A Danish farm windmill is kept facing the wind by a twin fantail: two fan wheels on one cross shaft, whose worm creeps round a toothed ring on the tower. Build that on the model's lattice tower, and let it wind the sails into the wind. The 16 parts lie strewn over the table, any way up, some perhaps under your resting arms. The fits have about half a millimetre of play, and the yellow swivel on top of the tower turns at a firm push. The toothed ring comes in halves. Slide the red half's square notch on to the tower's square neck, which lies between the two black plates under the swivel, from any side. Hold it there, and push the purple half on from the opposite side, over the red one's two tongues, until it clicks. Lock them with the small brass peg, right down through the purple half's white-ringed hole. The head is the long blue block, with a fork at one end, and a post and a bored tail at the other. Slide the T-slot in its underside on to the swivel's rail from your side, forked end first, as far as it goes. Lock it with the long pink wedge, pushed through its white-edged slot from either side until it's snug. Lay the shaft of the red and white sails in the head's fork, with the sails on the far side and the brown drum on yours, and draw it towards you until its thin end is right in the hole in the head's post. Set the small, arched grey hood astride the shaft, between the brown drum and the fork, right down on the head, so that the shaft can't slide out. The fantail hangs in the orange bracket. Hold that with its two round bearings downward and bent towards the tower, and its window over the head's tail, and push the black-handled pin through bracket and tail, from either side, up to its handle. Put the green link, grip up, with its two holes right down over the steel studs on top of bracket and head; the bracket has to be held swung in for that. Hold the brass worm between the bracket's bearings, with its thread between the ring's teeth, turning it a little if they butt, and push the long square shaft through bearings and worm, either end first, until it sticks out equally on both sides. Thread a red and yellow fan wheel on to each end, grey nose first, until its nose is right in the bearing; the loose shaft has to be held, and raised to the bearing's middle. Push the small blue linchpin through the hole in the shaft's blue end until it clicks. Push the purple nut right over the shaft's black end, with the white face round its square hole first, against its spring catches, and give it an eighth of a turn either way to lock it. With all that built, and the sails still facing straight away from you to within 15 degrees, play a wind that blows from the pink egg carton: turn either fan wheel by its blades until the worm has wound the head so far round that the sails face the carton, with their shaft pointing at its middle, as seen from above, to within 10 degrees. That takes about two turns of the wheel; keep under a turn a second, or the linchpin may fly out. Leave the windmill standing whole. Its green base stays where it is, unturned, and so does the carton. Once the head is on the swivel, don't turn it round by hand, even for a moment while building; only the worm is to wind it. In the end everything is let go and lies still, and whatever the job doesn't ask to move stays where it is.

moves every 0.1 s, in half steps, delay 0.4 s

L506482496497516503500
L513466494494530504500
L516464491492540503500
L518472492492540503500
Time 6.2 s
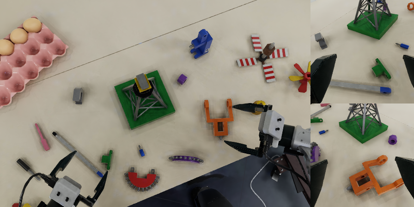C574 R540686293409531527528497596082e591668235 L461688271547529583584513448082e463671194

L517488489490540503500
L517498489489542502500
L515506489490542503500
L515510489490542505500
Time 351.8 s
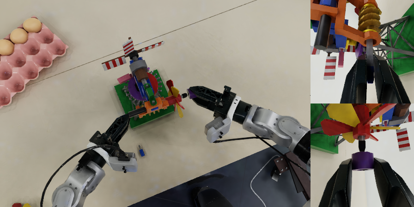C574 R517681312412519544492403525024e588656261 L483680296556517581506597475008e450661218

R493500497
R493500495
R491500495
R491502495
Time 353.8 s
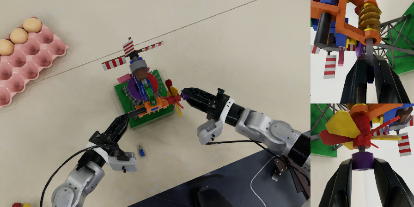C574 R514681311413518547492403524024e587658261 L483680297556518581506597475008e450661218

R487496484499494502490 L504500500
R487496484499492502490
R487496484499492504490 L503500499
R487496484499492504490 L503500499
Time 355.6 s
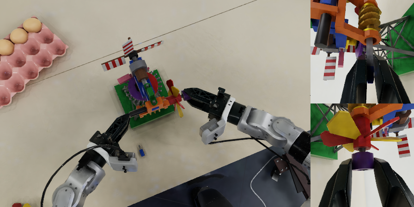C574 R514681310411517543492403524024e586658262 L483680297556518581506597475008e450661218

R503500503
hold
R499500502
R496500499500504500490
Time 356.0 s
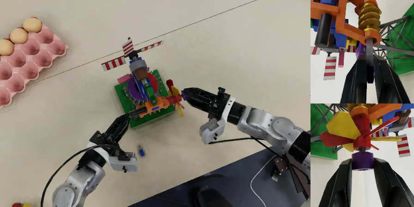C574 R514681311411517543493403524024e586658262 L483680297556517581507597475008e450661218

R494500498
R493500497501504498490
R491500495
R490500494501502498490
R488498491
R489498489501498503490
R488496487501496503490
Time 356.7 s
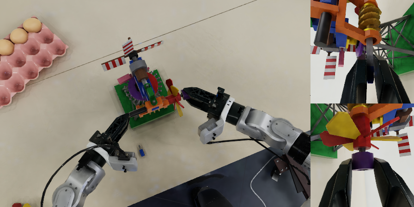C574 R514681311413518545492403524024e586658262 L483680297555517581507597475008e450661218

R487496484500494504490
R489496485500494504490
R488496487500494504490
R488496487500494504490
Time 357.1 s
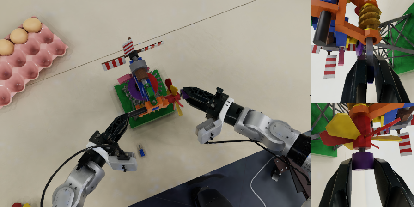C574 R513681311414519547492403524024e586658262 L482680297555517582507597475008e450661218

R488496487500494504490
R488496487500494504490
R488496487501494503490
R488496487501494503490
R488496487501494503490
R493496491
R498498495499496502490
R498498495
R500498500
R505498504500494504490
R505498504500494504490
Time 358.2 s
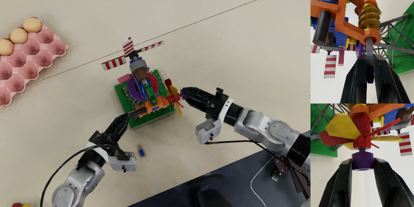C574 R514681311414519547492403525024e586658262 L482680297555518581506597475008e450661218

R505498504
hold
hold
hold
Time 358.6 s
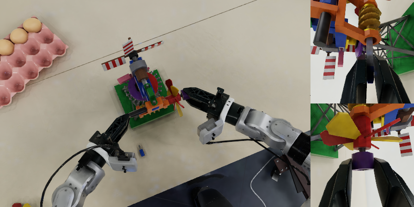C574 R514681311412519544492403525024e586658262 L483680297556518581506596475008e450661218

hold
hold
hold
R498500499
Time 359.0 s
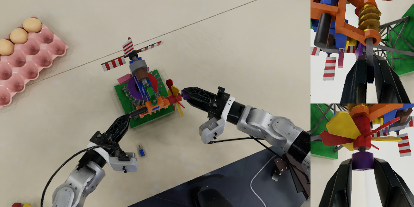C574 R514681311412518543493403524024e586658262 L483680296556518581506597475008e450661218

R494498498
R493498497
R490500494
R488500491500500500490
R486500491
R487500489
R486498486
R485498484499494502490
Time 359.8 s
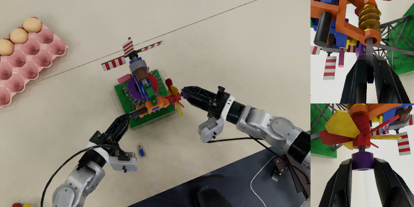C574 R514681312412518545493403524024e586658262 L483680297556517581507597475008e450661218

R484498481501492503490
R486498482501492503490
R486498482499492504490
R486498482499492504490
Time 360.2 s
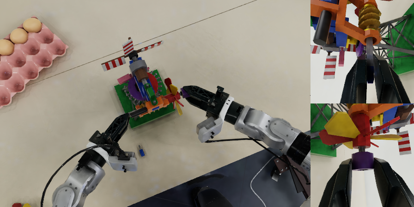C574 R514681312414518547493403524024e586658262 L483680297555517582507597475008e450661218

R485498484499492504490
R486498482499492504490
R487498484499492504490
R487496484499492502490
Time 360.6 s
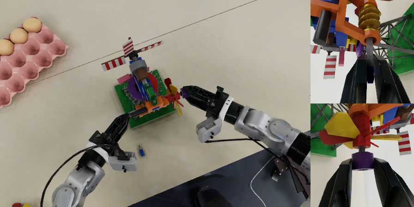C574 R513681312414518547493403524024e586659262 L482680297555517581506597475008e450661218

R487498484499492502490
R492498488499494502490
R497498492499496502490
R498498495
R501500498499494502490
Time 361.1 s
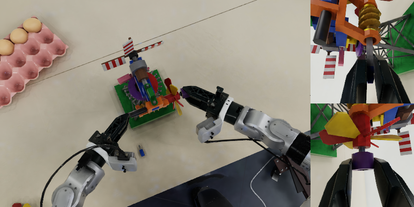C574 R513681312414518547493403524024e586659262 L482680297555518581506597475008e450661218

R504500501499492502490
R507500505499492502490
R505500504
R504500506
R502500505
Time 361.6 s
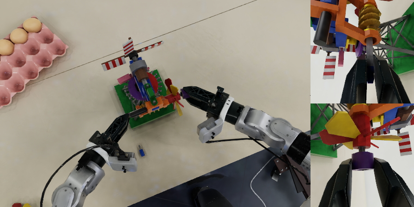C574 R514681312412518545493403524024e586658262 L483680297556518581506597475008e450661218

R502500505
R503500503
R503500503
hold
